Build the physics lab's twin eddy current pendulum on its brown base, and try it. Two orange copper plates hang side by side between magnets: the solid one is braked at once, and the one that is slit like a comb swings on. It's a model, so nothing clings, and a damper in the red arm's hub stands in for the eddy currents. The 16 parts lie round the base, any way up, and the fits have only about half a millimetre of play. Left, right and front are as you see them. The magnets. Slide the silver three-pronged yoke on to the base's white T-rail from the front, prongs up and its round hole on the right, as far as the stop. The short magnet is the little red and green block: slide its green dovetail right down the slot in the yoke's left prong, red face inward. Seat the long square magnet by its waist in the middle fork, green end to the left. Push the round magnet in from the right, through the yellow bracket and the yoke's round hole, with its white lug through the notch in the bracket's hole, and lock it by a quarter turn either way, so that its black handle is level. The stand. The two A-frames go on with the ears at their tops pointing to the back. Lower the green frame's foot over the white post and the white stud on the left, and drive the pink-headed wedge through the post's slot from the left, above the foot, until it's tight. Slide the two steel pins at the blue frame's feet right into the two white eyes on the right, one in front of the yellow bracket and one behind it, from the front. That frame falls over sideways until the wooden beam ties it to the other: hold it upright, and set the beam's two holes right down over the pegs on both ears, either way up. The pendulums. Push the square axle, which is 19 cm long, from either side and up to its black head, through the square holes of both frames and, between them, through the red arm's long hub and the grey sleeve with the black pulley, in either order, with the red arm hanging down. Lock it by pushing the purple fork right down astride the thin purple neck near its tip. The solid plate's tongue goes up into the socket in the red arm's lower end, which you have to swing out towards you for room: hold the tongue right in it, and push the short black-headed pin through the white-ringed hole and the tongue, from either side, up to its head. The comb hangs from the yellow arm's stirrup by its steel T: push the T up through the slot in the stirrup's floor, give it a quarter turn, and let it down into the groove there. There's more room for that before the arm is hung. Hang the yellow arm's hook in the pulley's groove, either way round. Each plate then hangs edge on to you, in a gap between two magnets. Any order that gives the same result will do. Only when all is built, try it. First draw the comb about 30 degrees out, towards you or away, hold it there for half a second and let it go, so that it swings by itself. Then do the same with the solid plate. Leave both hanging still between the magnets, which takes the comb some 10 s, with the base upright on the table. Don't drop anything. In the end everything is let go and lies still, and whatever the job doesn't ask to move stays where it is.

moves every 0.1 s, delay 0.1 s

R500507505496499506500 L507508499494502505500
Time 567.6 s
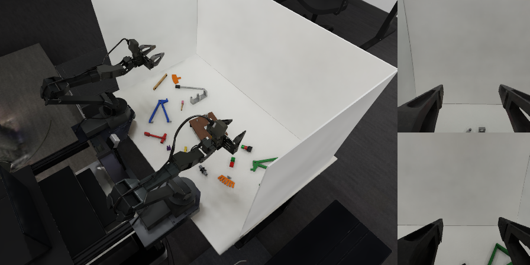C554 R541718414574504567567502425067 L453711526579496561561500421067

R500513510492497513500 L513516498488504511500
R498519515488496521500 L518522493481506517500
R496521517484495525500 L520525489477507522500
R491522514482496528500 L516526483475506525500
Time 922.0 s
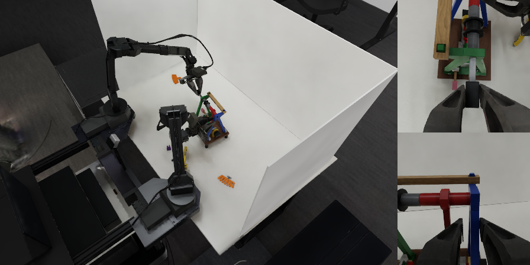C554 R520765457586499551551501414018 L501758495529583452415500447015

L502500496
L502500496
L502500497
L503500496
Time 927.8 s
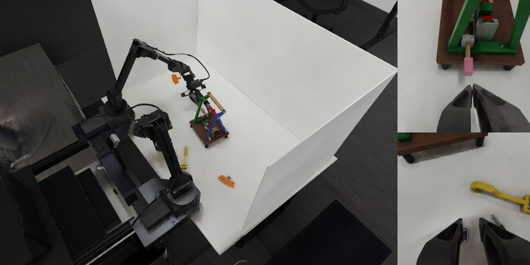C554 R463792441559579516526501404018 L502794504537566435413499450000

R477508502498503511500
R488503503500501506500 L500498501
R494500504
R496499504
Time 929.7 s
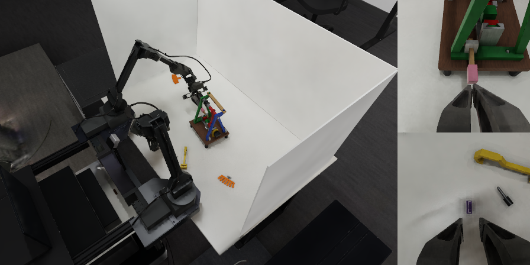C554 R456795442548587513523501403018 L505795502538565434413500451000

L503502492
L502502491
L502502491
L502501493
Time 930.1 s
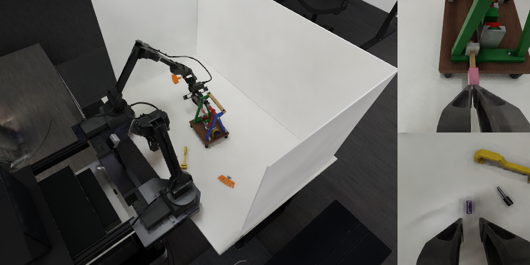C554 R456795442548587513523501403018 L506795501538565434413500450000

L501502494
L500502495
L500502495
L500502495
L500502495
L497501499
L495500504
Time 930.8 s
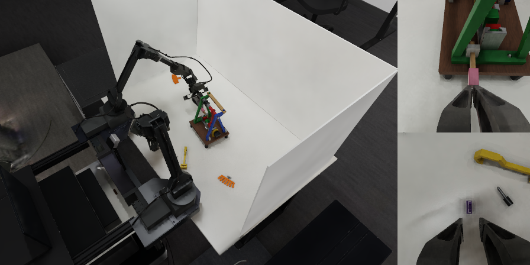C554 R456795442548587513523501403018 L506795500538565434413500450000

L493500508
L494500507
L494500509
L494500510
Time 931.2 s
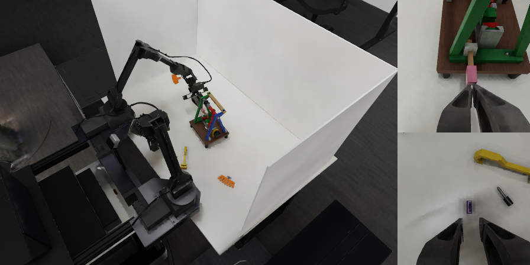C554 R456795442548587513523501403018 L505795501537565434413499451000

L493500511
L493499512
L494499510
L495499507
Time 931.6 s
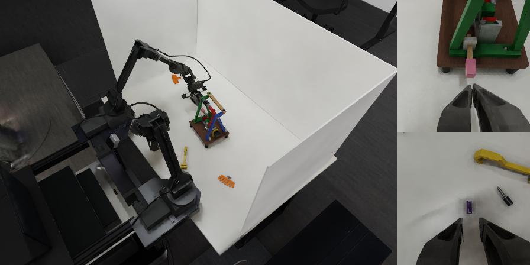C554 R456795442548587513523501403018 L504795503537565434413499451000

L497499505
L498499504
L498499504
L498499504
L498499503
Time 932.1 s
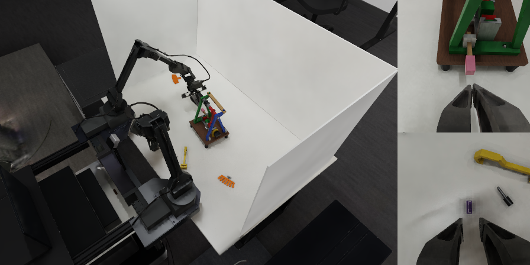C554 R456795442548587513523501403018 L503795504537565434413499451000

L499500502
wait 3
L504500493
L509500486
L509501486
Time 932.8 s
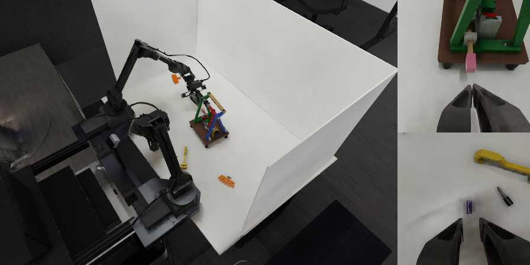C554 R456795442548587513523501403018 L503795504537565434413499450000

L507501487
L504500492
L504501494
L503501493
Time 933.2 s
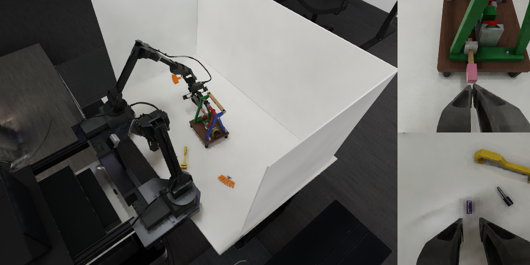C554 R456795442548587513523501403018 L505795501537565434413500451000

L503501493
L503501493
L503501492
L503501492
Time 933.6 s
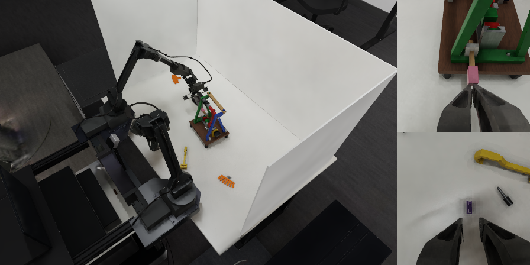C554 R456795442548587513523501403018 L506795500538565434413500451000

L503501492
L502501493
L502501494
L501501494
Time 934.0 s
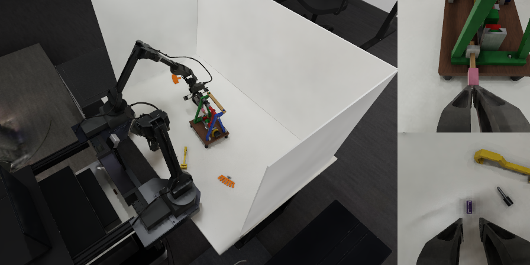C554 R456795442548587513523501403018 L506795500538565434413500450000

L501501494
L502500494
L501500496
L497500503
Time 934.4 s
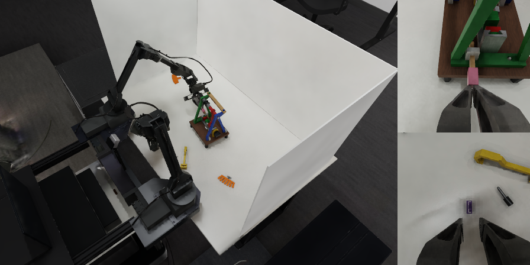C554 R456795442548587513524501403018 L507795499538565434413499450000

L494500507
L493499510
L494500510
L494500512
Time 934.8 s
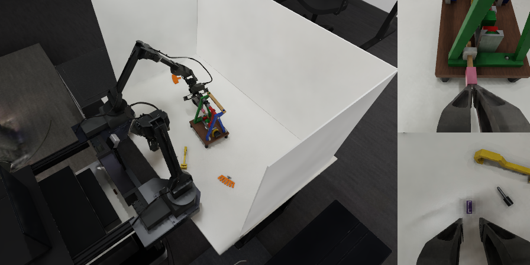C554 R456795442548587513524501403018 L506795499536565433413499451000

L493500514
L493500515
L493500515
L493500515
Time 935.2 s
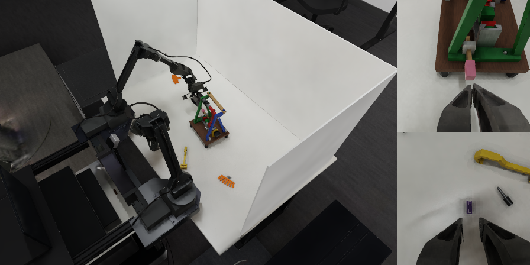C554 R456795442548587513524501403018 L504795501536565433413498451000

L494500512
L496500510
L497499507
L497500507
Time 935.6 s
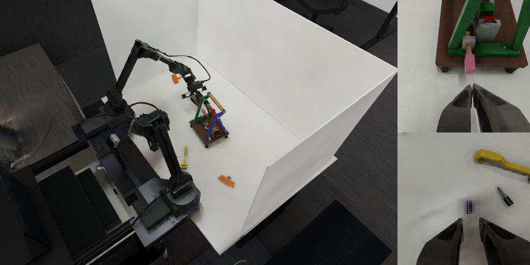C554 R456795442548587513524501403018 L503795502536565433413498451000

L497500507
L498499506
L499499504
hold
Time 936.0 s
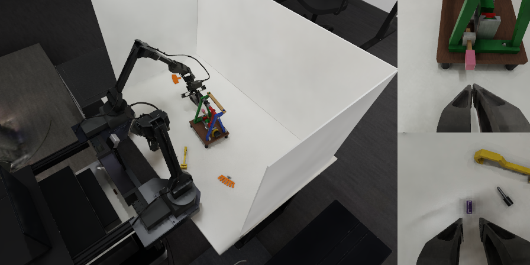C554 R456795442548587513524501403018 L503795504537565434413499450000

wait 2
L496487508500500500540
L492475515500500500540
L490468520500499499540
L493473517501499499520
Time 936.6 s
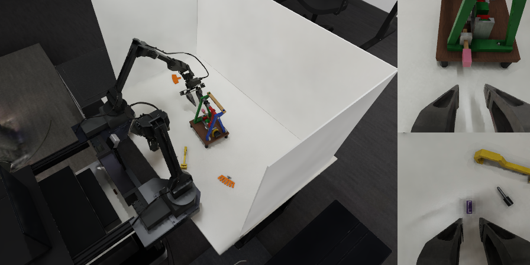C554 R456795442548587513524501403018 L500791507536565433413498451035

R504508501 L498484510501499499507
R508513502 L501493504
R510517501 L503496502
R512517499 L502497501
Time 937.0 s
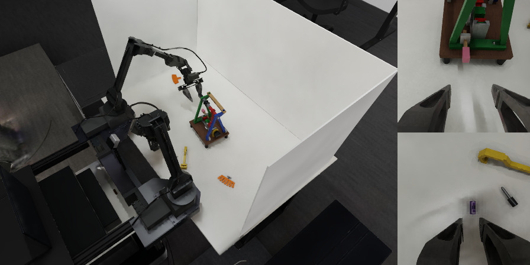C554 R456797443547587514524502403018 L498787510537565434413499450049

R511515498498501498500 L502497501
R508513498 L502497501
R508512498 L502497501
R508512498 L502498501
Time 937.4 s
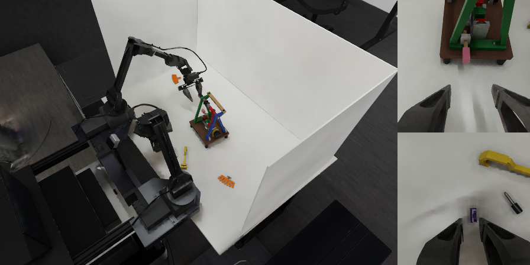C554 R459800444548587513524502403018 L499786510537565434413499450049

R508512498 L502498501
R507511497
R506508497
R504506495
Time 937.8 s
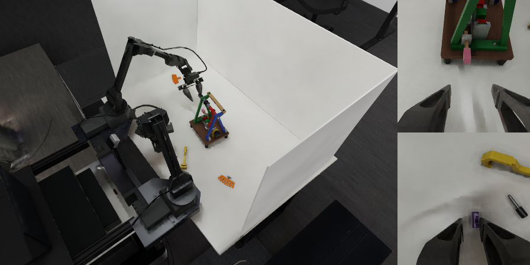C554 R460802444548587514524502403018 L499786510537565434413499450049

R504505496
R504505495
R504505495
R503504497
